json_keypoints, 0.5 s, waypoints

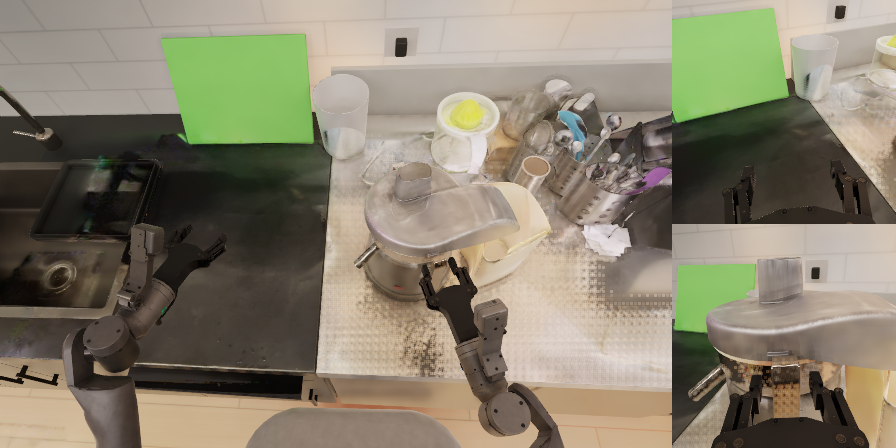R 414 -123 217, 95 31 3, 31 -95 0, 45. L 467 329 240, 93 -27 -27, -28 -96 1, 72. Camera 99 3 911, 50 9 -86, 5 -100 -7
{"right": {"points": [300.0, -160.6, 213.3, 403.9, -92.4, 217.4, 424.1, -154.2, 217.2]}, "left": {"points": [356.5, 360.8, 272.3, 454.7, 284.3, 240.4, 480.2, 373.1, 239.6]}}

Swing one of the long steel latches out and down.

{"right": {"points": [293.7, -161.8, 207.3, 402.0, -107.5, 215.3, 413.4, -143.2, 215.4]}}
